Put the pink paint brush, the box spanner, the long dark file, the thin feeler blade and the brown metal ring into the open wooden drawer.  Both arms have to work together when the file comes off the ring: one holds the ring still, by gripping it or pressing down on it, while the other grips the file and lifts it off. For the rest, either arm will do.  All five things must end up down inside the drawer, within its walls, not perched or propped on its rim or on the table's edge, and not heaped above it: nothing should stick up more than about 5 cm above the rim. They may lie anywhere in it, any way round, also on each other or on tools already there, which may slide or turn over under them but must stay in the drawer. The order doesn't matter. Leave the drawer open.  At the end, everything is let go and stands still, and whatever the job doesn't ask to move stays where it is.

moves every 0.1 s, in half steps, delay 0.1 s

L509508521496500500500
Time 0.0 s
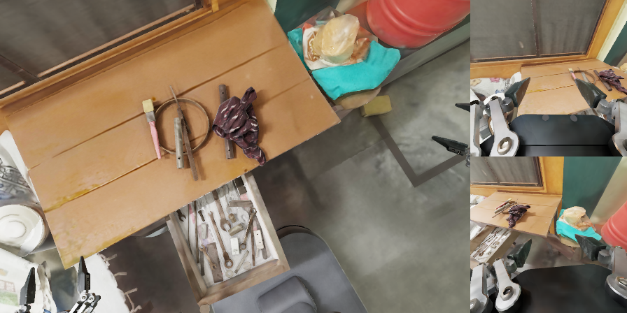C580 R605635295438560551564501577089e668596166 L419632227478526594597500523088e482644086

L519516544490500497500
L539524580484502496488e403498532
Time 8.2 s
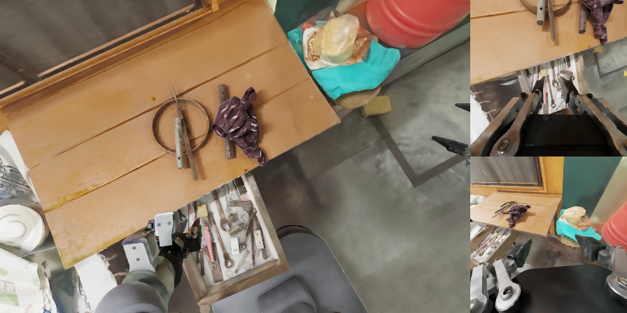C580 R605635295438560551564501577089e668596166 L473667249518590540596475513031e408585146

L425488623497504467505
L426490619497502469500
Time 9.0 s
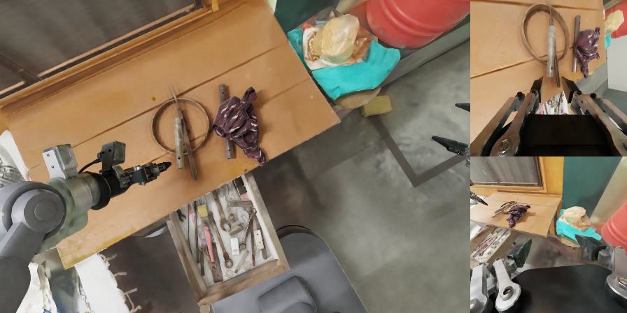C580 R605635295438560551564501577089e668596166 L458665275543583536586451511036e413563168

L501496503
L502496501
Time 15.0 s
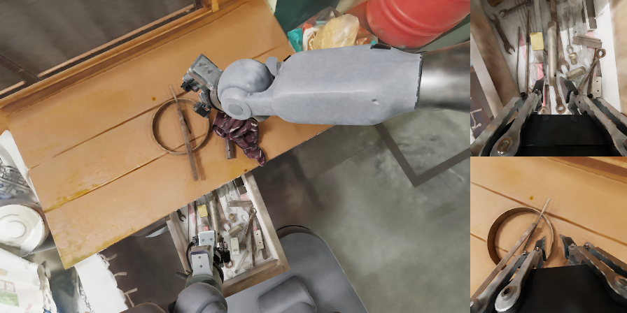C580 R474681321460588525553500585029e581568285 L487703228501594533599495511030e418572186

R491522504500500500493e469488495 L503368515e475432420
R497512505501498498493 L502362522
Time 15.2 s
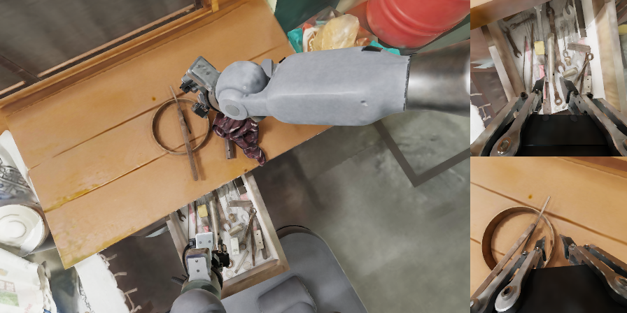C580 R473684321460588524553501585028e579568285 L486691228501595533599495511030e417565180

R500502504501500498473 L490370556506498501500
R501498503500500500476 L480384583510494503500
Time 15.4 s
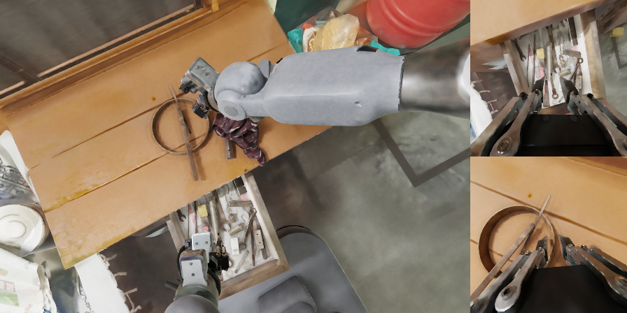C580 R473684321460588525553500585016e578568285 L486678231501594533599495512030e416558174

R499498497500500500485 L468420614511488506500e506484501
Re485480494 L461448631511486508500e507512529
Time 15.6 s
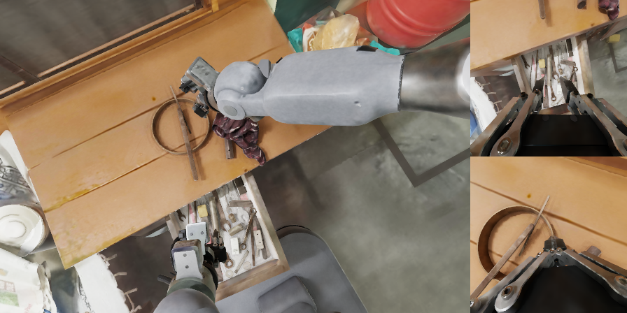C580 R473684321460588524553500585003e577567284 L483669241497593536599497515030e417556174

Re481476492 L462474634510484507500
L462484629508486507500
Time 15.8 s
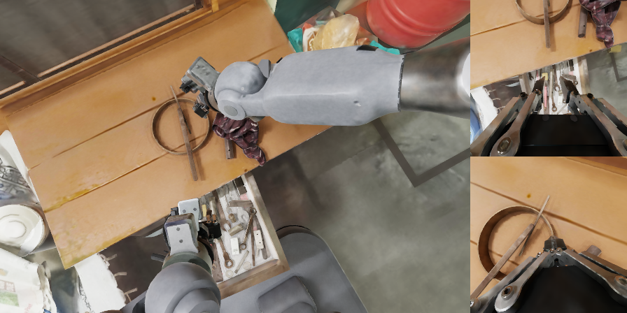C580 R473684321460588525553501585003e576565284 L479667254493592538598499520030e418556178

L467492603506488506500e511528542
L473494579505490503500e503534529
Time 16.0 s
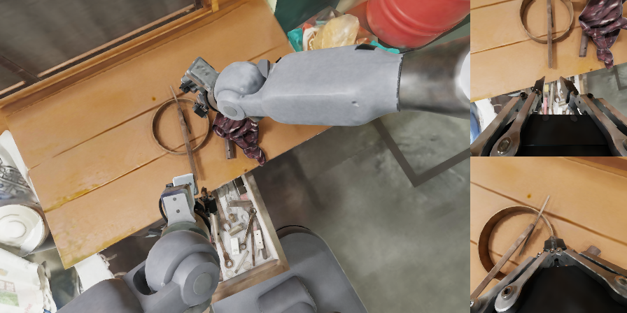C580 R473684321460588525553500585003e575565284 L476666265489591540597501524030e420558183

L490498540
Re492490498 L495498518
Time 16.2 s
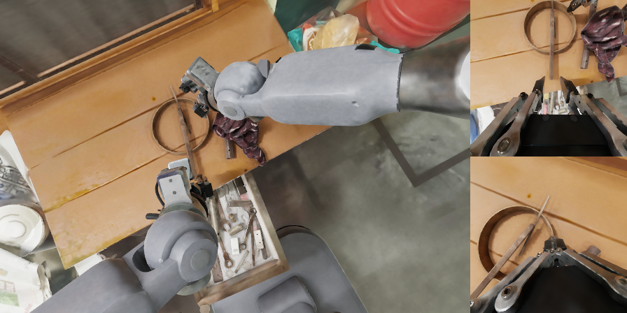C580 R473684321460588525553500585003e575564284 L474666269488591541596501527030e420560185

Re492490498 L501500503
hold
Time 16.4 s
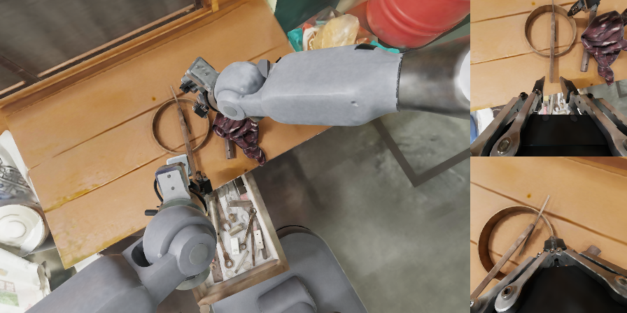C580 R473684321460588525553500585003e575564283 L474666270488591541596501527030e420560185

hold
hold
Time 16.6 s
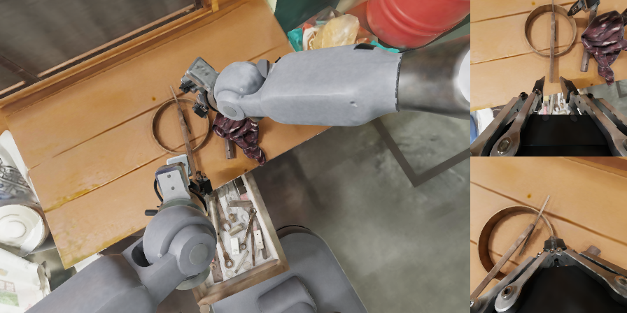C580 R473684321460588525553500585003e574563283 L474666270488591541596501527030e420561185

L498524512500502500500
L494550524500504500500
L489564524
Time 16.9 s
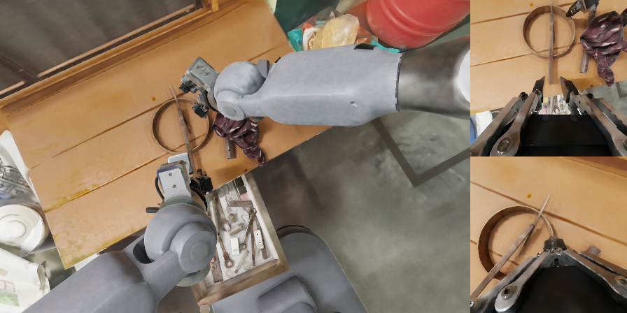C580 R473684321460588525553500585003e574563283 L474670272489590542597500525030e420563187

L489562521e501548519
L491548520e500544513
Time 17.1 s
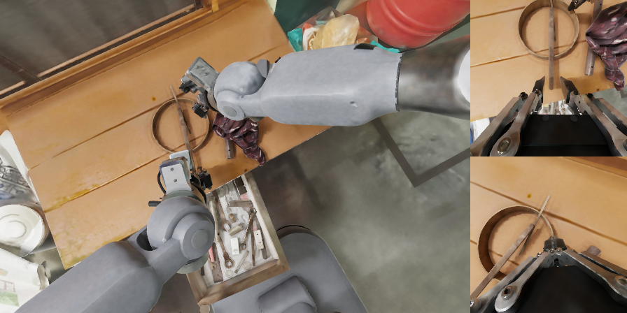C580 R473684321460588525553500585003e574563283 L473676275489590541597501524030e421567189

L494538515
L499520511
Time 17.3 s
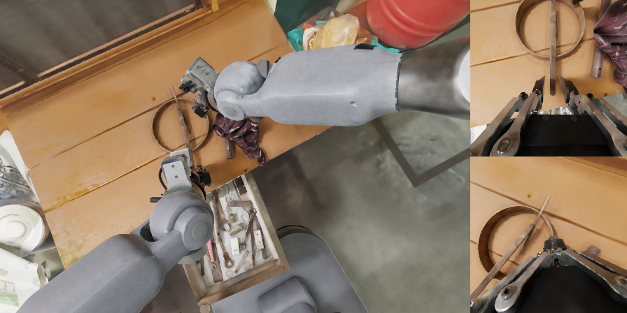C580 R473684321460588525553500585003e574563283 L473680276489591541597501525030e421570190

L497510505
L499504502500502500470
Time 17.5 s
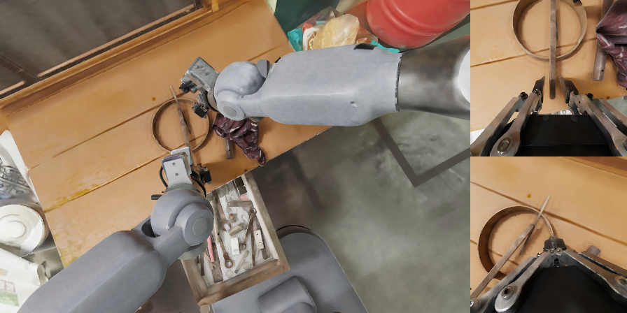C580 R473684321460588525553500585003e574563283 L473681277489591541597500525030e421571191

L497500501500502500470
L498500499500500500479
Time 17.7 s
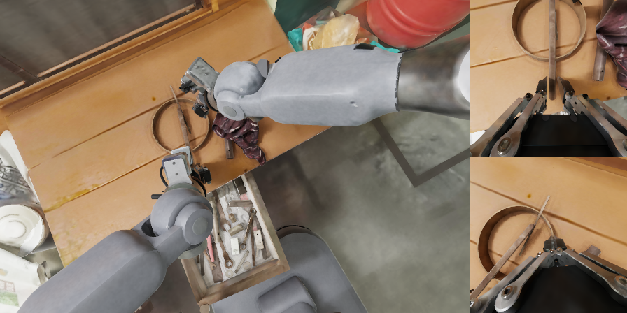C580 R473684321460588525553500585003e574563283 L473681277490591541597500524011e421571191

L498500499500500500490
L498500499500500500489
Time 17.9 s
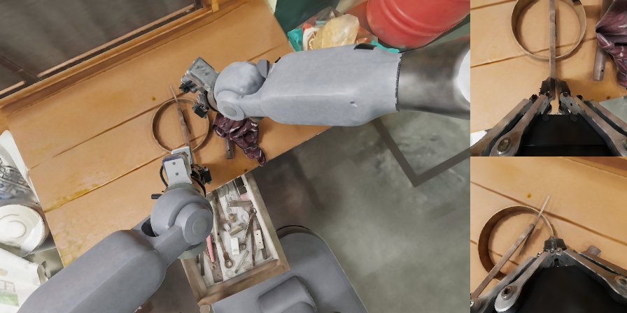C580 R473684321460588525553500585003e574563283 L473681277490591541597500524012e421571191

L498500499500500500489
L498476499
L499452497
L513432464505506496490
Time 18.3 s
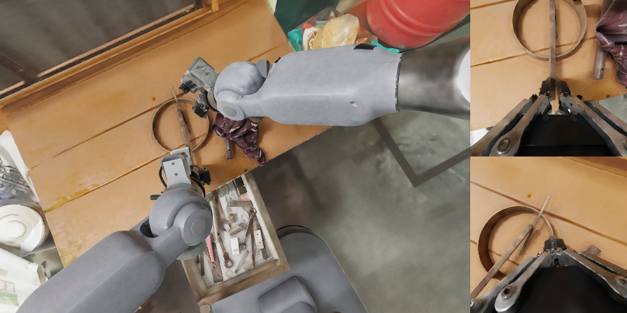C580 R473684321460588525553500585003e574563283 L472677276489591540597501524012e420569189

L528430427505512491490
Re488488496 L546458386505520487490e451510385
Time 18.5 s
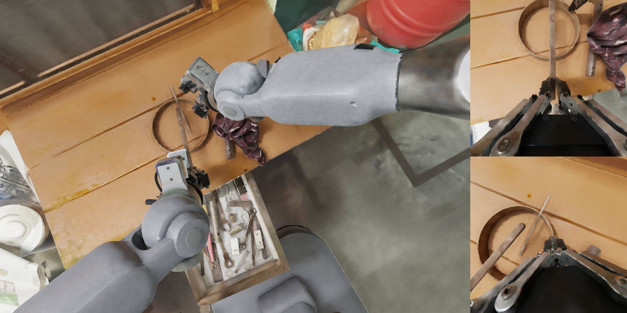C580 R473684321460588525553500585003e574563283 L474671269493591542598498521012e417567181

Re488486496 L557480369507526483490e450536366
L562502352504528480490
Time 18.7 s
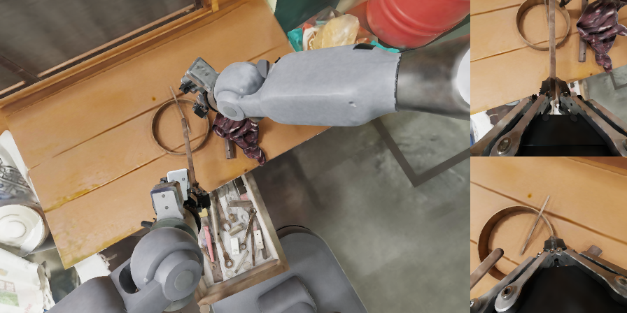C580 R473684321460588524553500585003e573562283 L478668257501589545599492513012e412569168

R503500504 L562504352504528480490
L557524356503528481490
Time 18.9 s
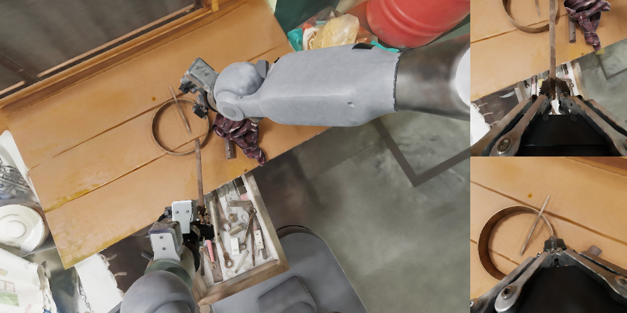C580 R473684321460588524553500585003e573562283 L483668244512588547599485502012e409573153

L554542361505528482490e502558340
L542588393502516496490e503568427
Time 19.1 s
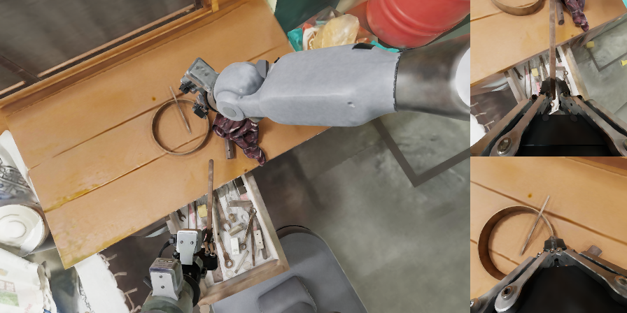C580 R473684321460588524553500585003e573562283 L488672231522585548598480491012e409578140

L529622425497502510490
R501498503500500500524e493490496 L523640458496500516490
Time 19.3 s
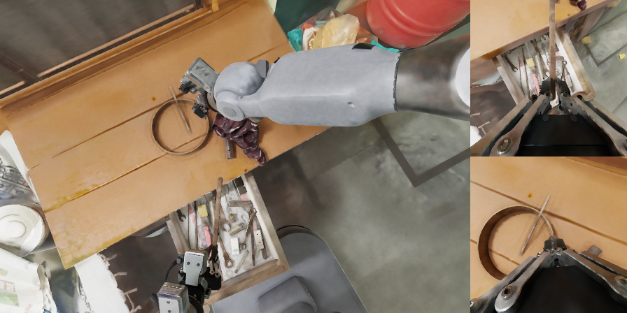C580 R473684321460588524553500585003e573561283 L490683224518586548598485490012e409584139

R501496503500500500524e491488495 L510646478496500516490
R501474503501500498520 L501622489498500512490e512586554
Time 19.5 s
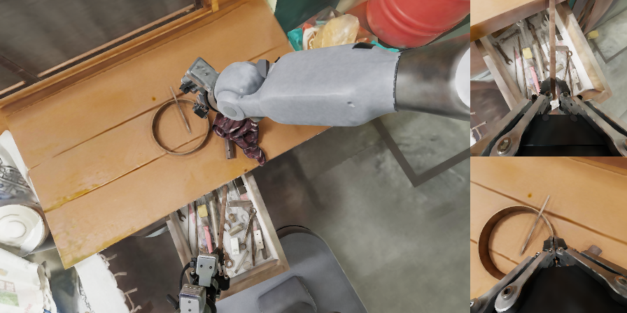C580 R473684321460588524553501585019e572560282 L492697223514587548599490490012e409592147

R501452503500500500507 L498596492497500510490e514576525
R492434493498508504500 L499564497
